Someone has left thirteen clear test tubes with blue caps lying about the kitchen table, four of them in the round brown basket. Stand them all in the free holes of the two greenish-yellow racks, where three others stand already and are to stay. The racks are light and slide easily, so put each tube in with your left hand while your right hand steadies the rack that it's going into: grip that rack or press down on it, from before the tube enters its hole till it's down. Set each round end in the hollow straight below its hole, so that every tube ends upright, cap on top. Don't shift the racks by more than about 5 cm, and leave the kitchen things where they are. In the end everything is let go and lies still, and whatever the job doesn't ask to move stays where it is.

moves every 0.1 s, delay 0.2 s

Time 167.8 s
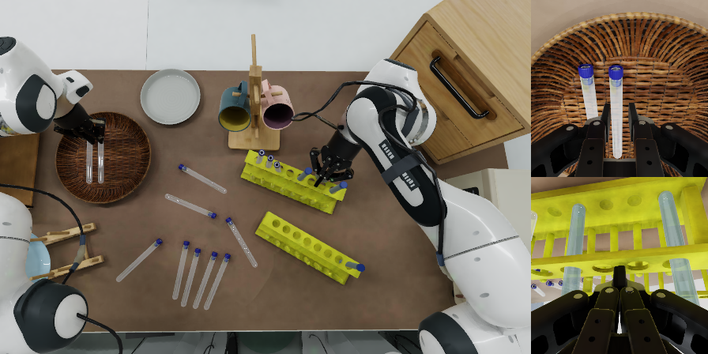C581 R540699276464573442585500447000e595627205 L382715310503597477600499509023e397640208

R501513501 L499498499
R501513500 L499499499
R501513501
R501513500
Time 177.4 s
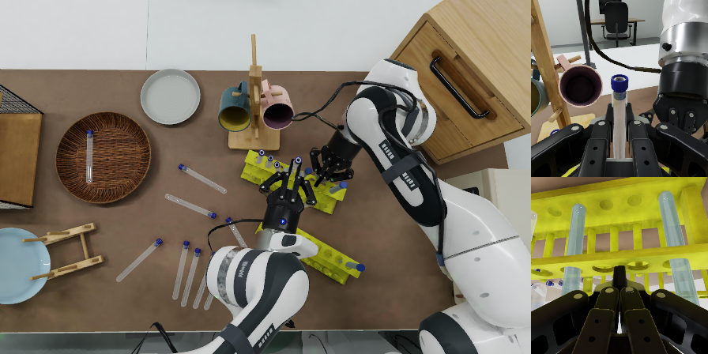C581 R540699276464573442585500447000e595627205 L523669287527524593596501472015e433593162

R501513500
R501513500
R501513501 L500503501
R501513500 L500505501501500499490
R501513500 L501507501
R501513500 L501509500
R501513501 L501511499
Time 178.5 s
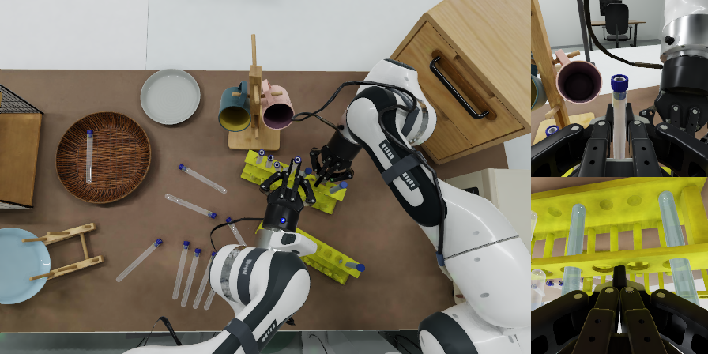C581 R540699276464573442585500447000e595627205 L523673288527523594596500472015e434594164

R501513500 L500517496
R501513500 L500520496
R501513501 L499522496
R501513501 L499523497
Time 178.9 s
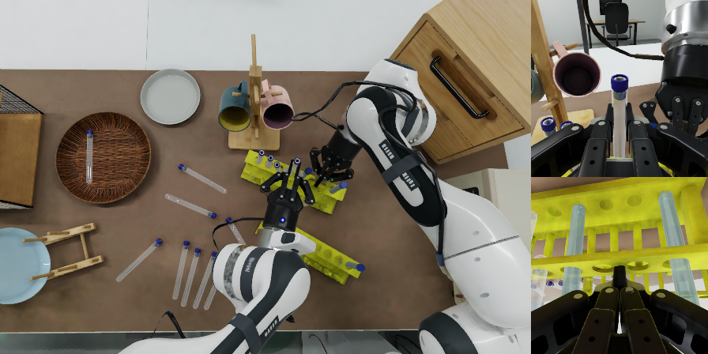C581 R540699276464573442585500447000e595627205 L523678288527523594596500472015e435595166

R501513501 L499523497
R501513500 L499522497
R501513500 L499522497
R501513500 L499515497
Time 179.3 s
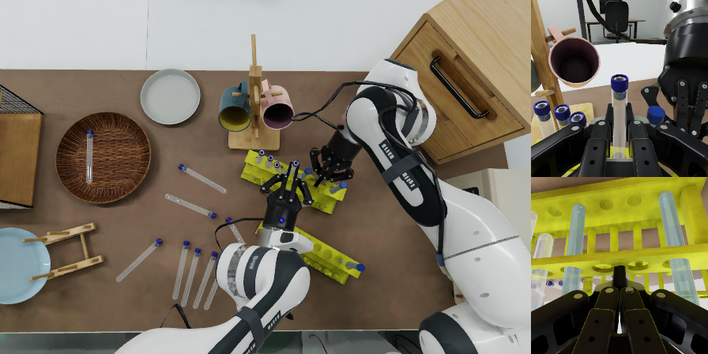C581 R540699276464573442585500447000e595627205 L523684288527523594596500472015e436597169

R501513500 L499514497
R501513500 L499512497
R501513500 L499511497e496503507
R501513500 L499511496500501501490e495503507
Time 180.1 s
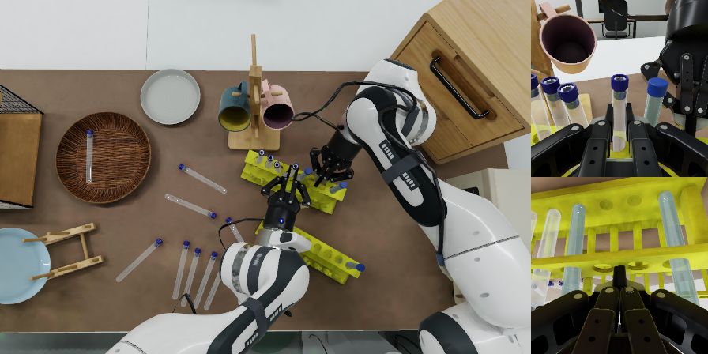C581 R540699276464573442585500447000e595627205 L524692287528523593596500472015e437600174

R501513500 L496508497
R501513500 L496508497
R501513500 L496508497
R501513500 L496508497
R501513500 L496508497
R501513500 L496508497
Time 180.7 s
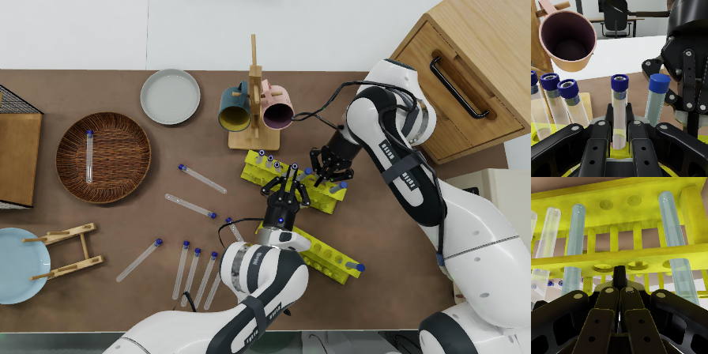C581 R540699276464573442585500447000e595627205 L524692288528523593596500472015e437600174

R501513500 L496508497
R501513500 L497508497
R501513500 L497508497
R501513500 L497508497
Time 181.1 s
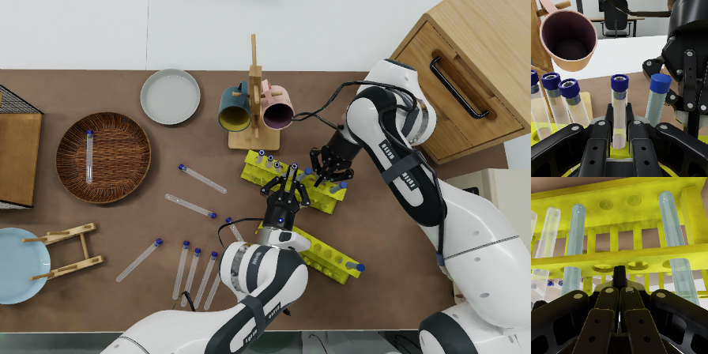C581 R540699276464573442585500447000e595627205 L524692288528523593596499472015e437600174

R501513500 L497508497
R501513500 L497508497
R501513500 L497508497
R501513500 L497505497
R501513500 L496503496
R501513500 L496503496
R501513500 L496503496
R501513500 L496503496499500502514
R501513500 L496502496499500502508
R500513500 L495500493499500502508
R501513500 L496493492
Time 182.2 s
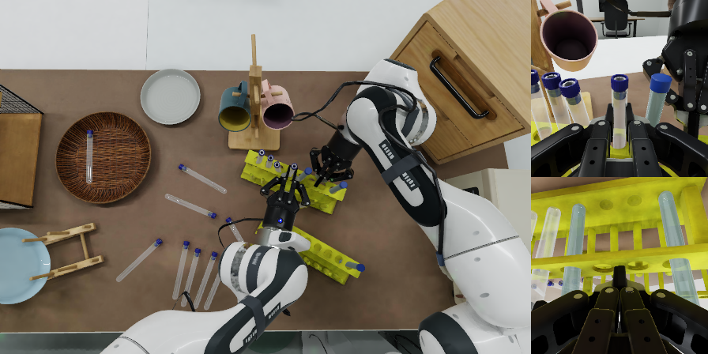C581 R540699276464573442585500447000e595627205 L523693287528523593596499472025e436600174

R501513500 L498481492
R501513500 L498472490e490487483
R501513500 L496468488e489485479
R501513500 L493467487
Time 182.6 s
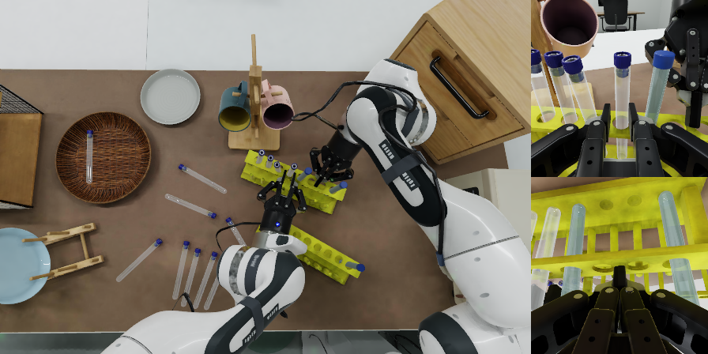C581 R540699276464573442585500447000e595627205 L522696284528526593596500471023e436599174

R501513500 L486467485
R501513500 L482468482
R501513500 L473470480499498500500
R501513500 L465471480496496499500
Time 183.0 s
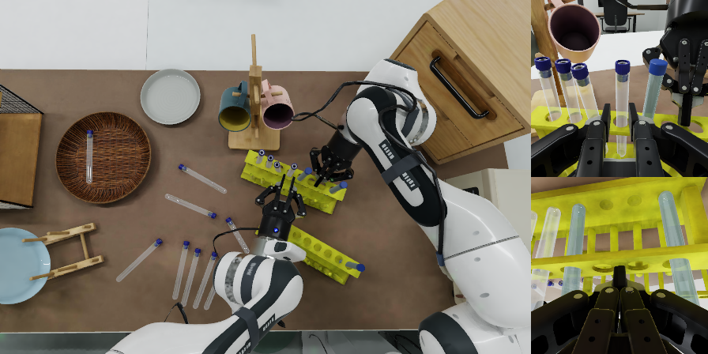C581 R540699276464573442585500447000e595627205 L520693280528525593596501471023e433596169

R500507500500501499500 L458475484491491497500
R500500500500500500500 L454477487487487496500
R503498506 L454482491484485495500
R506496511 L455485495483485495500
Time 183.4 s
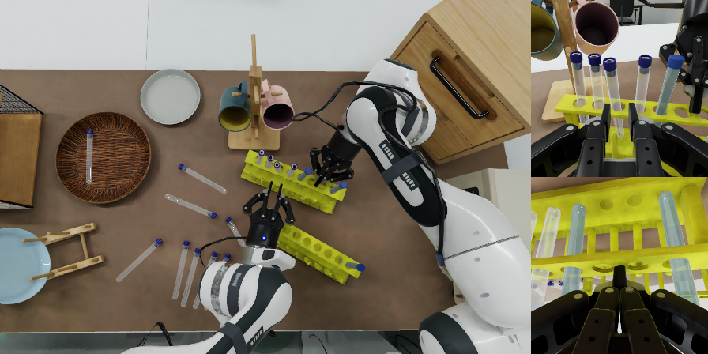C581 R540699276464573442585500447000e595627205 L509692275521534592598497478023e430592162

R515492519 L456489500482485495500
R522487524 L457492503482484495500
R530483520499504500500 L459494505482485494500
R534480515500507500500 L461496507482485493500
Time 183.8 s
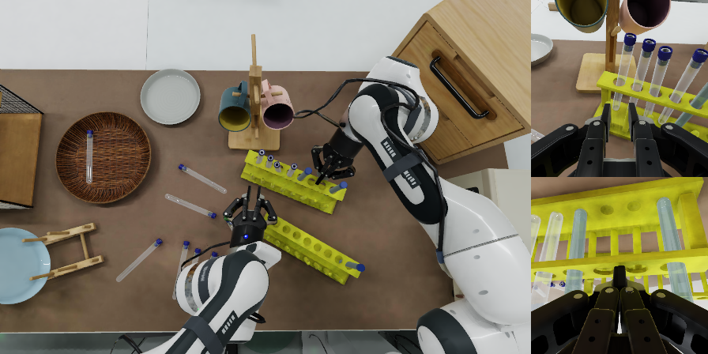C581 R542699279464574443585500447000e596630206 L494694274507552585599490497023e427589157

R536479502500509499500 L462497508483486492505
R535477491499510499500 L463497509483486492505
R531477478500511499500 L465498511483486491507
R527478470500511499500 L468498512484487491500
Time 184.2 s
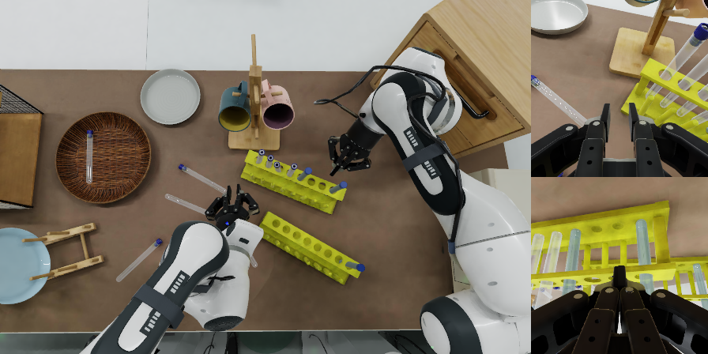C581 R554698284461574445581500442000e600630207 L481699275497569573597485518028e425589157

R520480463500512500500 L471499514484487490500
R516483459501512501500 L474501515484488489500
R506487460501512502500 L477503516484488488500
R499489461501512502500 L478504518484488488500
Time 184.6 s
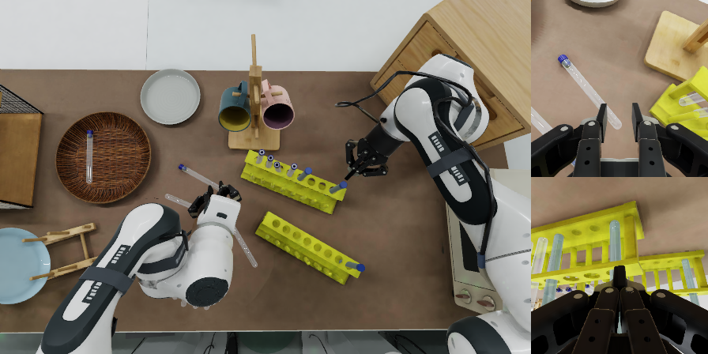C581 R561696279457575449575498434000e604618200 L470703276492582556591483538030e423589158

R491491468501513502500 L480503520484488489505
R486492475502513501500 L483502522484488489505
R484492483502514501500 L488500523484488489500
R484491488501514500500 L490500523483489488500
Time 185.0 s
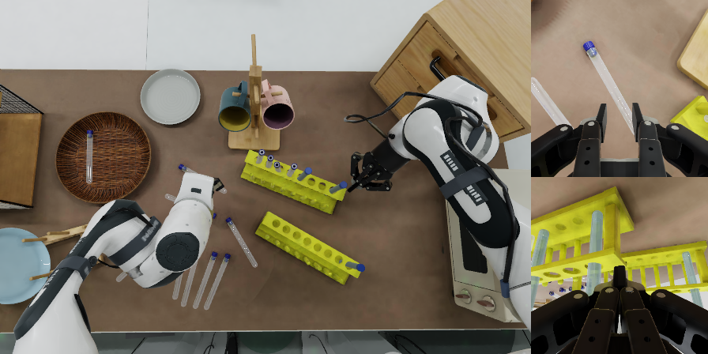C581 R561696271453575454569499428000e605608191 L460708278495592539582481554035e420590162

R486490492501512500500 L492500523483489487500
R488489494500511500500 L493499524482489486500
R491488496500508501500 L495499525482490486500
R494488497500507501500 L497498525482490485500
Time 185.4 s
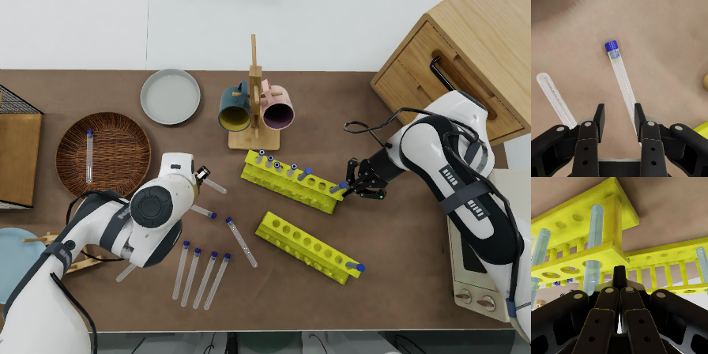C581 R557697269450576459563500422000e605604186 L454713280502598520571484569035e417593169

R495488499500506501500 L500497525482491484500
R496488499500505501500 L502495524483492485500
R496487500500505501500 L504493522488494488500
R496487500500505501500 L506491522488495488500
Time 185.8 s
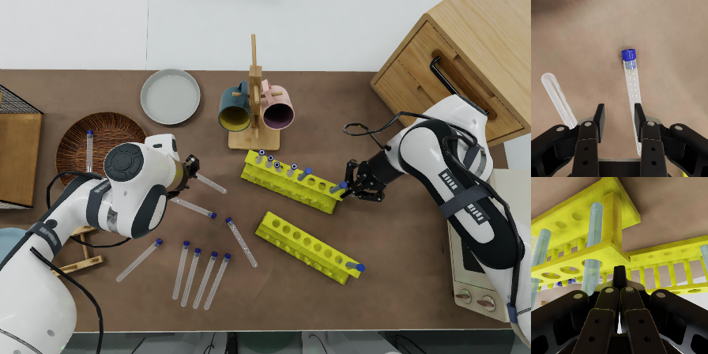C581 R557697268449576459561499421000e605602185 L451716282513599501560491580035e412598178

R497488499501504501500 L506491520488495487500
R498492499 L506489519490496488500
R499496498 L504489520491497489500
L503490519491497489500
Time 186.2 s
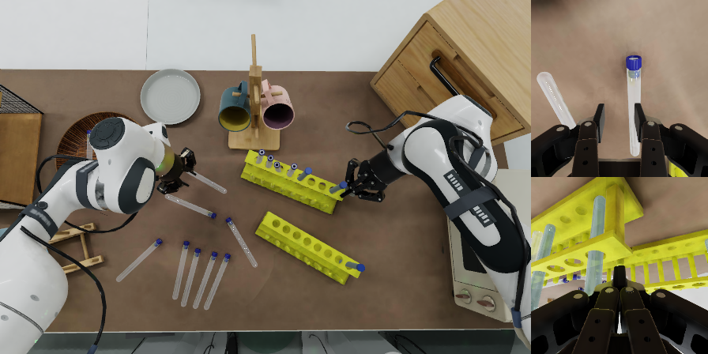C581 R556694269447575462558500419000e605601184 L450718284523597489553497585035e408604185

R499502500 L504489518493498491500
R500503501 L504489518495499492500
R500502502 L505488517498500494500
R500501502 L506486515500501496500
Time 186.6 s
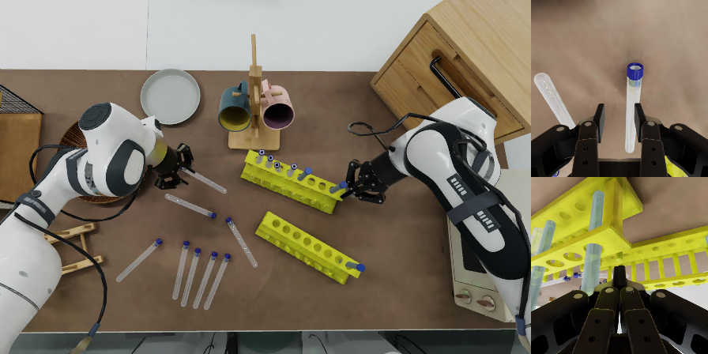C581 R556694268446576462558500418000e605600182 L450719285531593480549502587035e405609190

R500501502 L505485513502501497500
R500501502 L505484512502501498500
R500501502 L504484511502501498500
R500501502 L502486510
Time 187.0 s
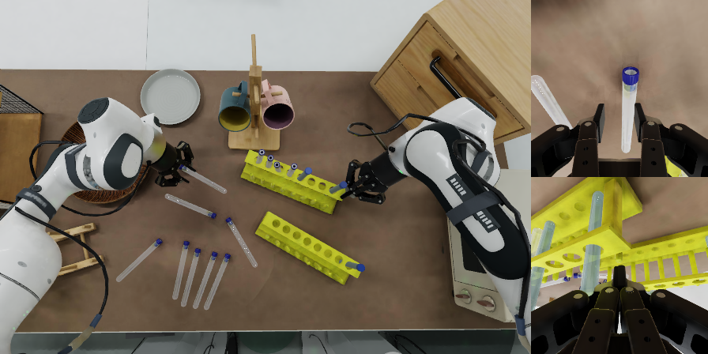C581 R556694268446576462558500418000e605600182 L450719286533592479549502587035e404611192

R500501502 L501491507
R500501502 L501497503
R500500502
R500500502 L501503499
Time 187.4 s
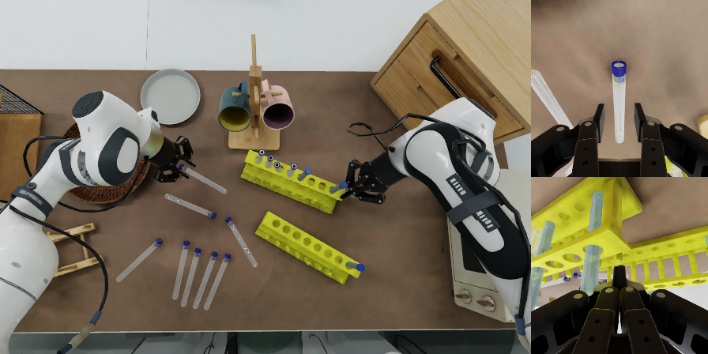C581 R556694268446576462558500418000e605600182 L451715289534592481549500587035e404611192

R500499502 L501503499
L500502500
hold
hold
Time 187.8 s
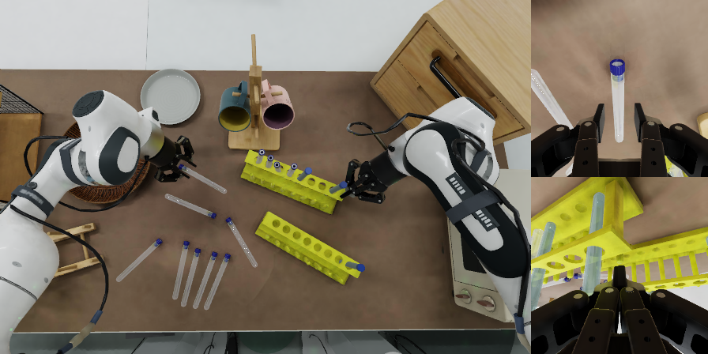C581 R556694268446576463558501418000e605601183 L451716289534592480550500587035e404611192

L498500501
hold
hold
hold
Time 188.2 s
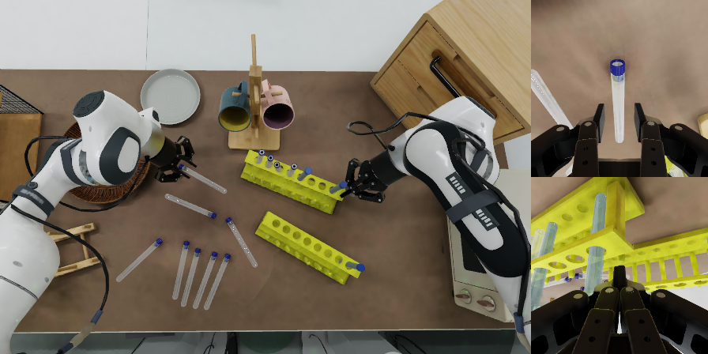C581 R556694269446576463558501418000e605601183 L451716289534592480550500587035e404611192

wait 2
R500505499 L500506500
R500510499 L499512500
R500514499 L500517500
R500518499 L500522500
R500516500 L500523501
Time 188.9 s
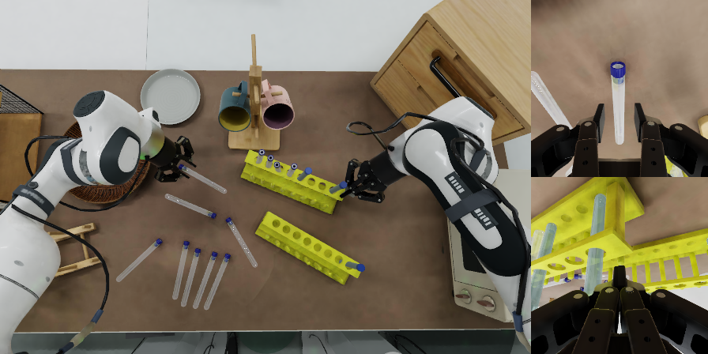C581 R556696268446575462558500419000e604601183 L451717288534592480550501587035e404612193

R500513501 L500522501
R500511501 L499518501
R500510500501500499500 L499515501
R500511500 L499511501
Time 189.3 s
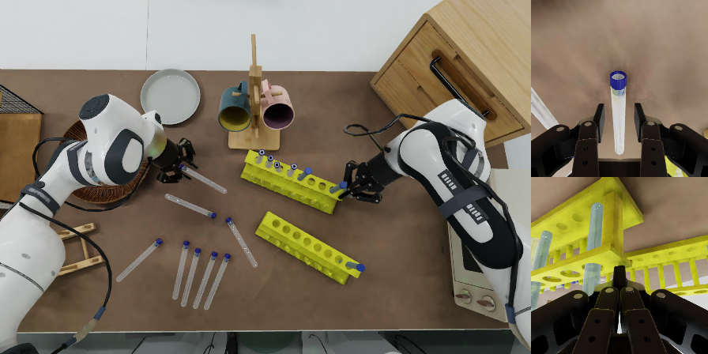C581 R556699268446575461559499419000e604602185 L451722288535591479549501587035e404614194

R500513500 L498510501
R500513500 L498508501502501502466
R500513500 L498507501502501502466
R500513500 L498506501502501502468
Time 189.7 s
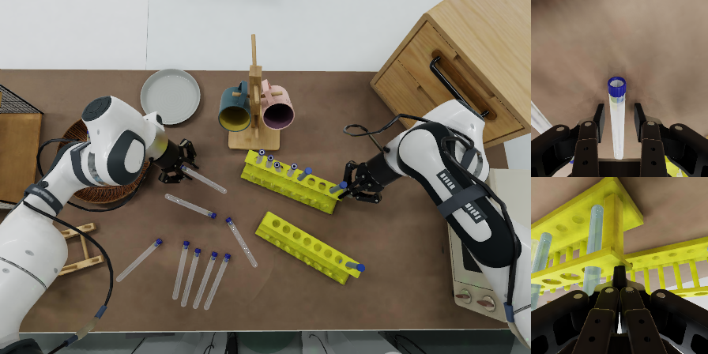C581 R556699268446575461559500419000e604603185 L451723289536591479549501587033e404614195

R500513500 L497507499502501502486
R500513500 L497496500502501502486
R500513500 L497486500502501502486
R500513500 L501471500502501502490
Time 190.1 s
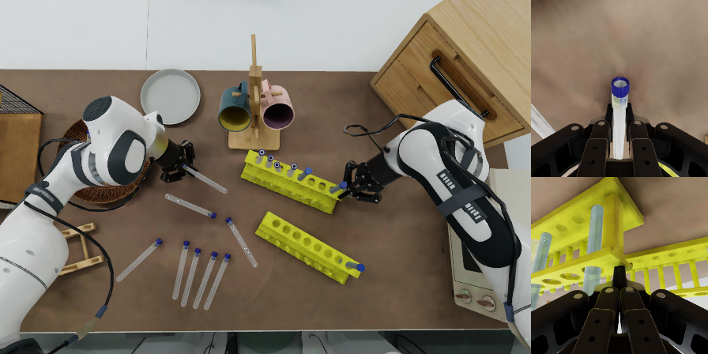C581 R556699268446575461559500419000e604603185 L452723289535591479549500587015e404614195

R500513500 L506457499502501502490
R500513500 L507458497
R500513500 L511454493503501504490e513476479
R500513500 L515454490505502506490e517473474
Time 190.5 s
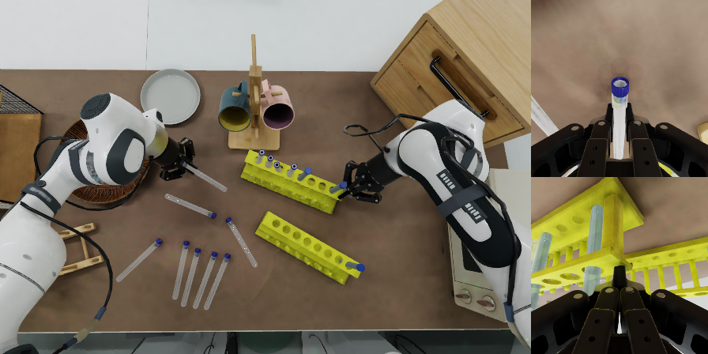C581 R556699268446575461559500419000e604603185 L453717290534592482551498586015e405612193

R500513500 L518456487506502507490
R500513500 L523457483507502509490
R500513500 L524459481509502511490
R500513500 L522464483510502511490
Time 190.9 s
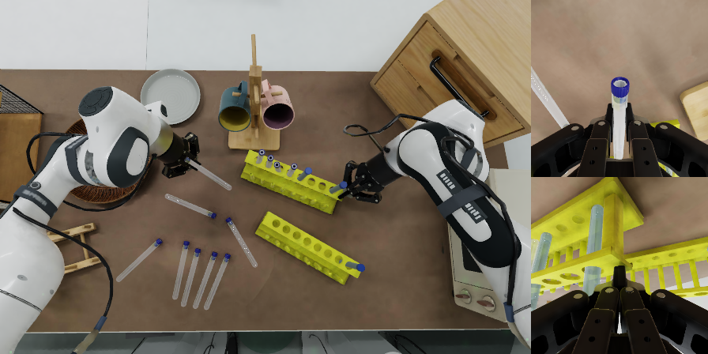C581 R556699268446575461559500419000e604603185 L459705290530595487555494583015e409606188

R500513500 L524466484511502511490
R500513500 L526468484512503511490
R500513500 L525471485512502511490
R500513500 L528472484512502511490
